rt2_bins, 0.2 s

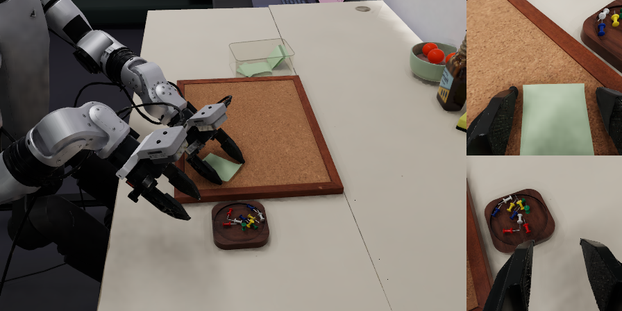R 301 -288 82, 72 -31 -62, -39 -92 1, 39. L 372 -150 23, 65 -52 -55, -63 -78 -1, 65. Camera 321 -738 549, 8 76 -64, 100 -10 0

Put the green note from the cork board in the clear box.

0 128 128 128 127 129 128 129 128 128 128 128 127 128 69
